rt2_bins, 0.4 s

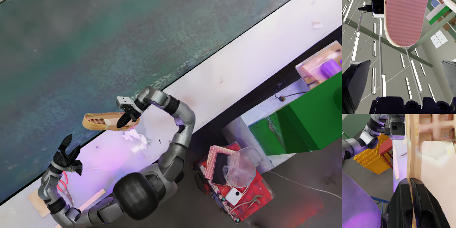R 249 -62 222, -12 95 -28, 82 -7 -58, 3. L 291 109 252, 35 -92 16, 75 18 -64, 81. Camera 9 -138 1468, 13 -9 -99, -59 -81 0

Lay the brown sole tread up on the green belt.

0 127 142 134 135 129 136 255 126 122 134 139 114 115 0
